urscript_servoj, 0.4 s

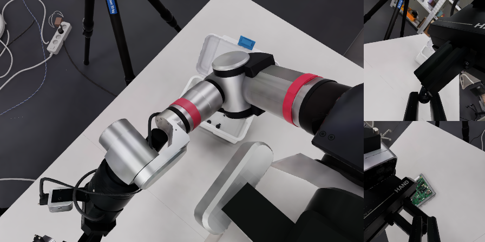R joints -66 -23 55 -104 129 -60 128, 295 170 299, 11 70 -71, 71 -55 -44, 6. L joints -9 74 -30 -103 -17 -44 -7, 274 183 272, 26 -92 -30, -68 -40 61, 14. Camera 151 19 940, 19 -24 -95, -78 -62 0
servoj([-1.1592, -0.3982, 0.9602, -1.8142, 2.2586, -1.0451, 2.2324]) # right
rq_move(236) # right
servoj([-0.1513, 1.2882, -0.5217, -1.7928, -0.3024, -0.7595, -0.1234]) # left
rq_move(214) # left

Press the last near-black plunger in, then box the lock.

servoj([-1.2003, -0.3823, 0.9430, -1.7320, 2.1185, -1.0695, 2.1686]) # right
rq_move(254) # right
rq_move(255) # left
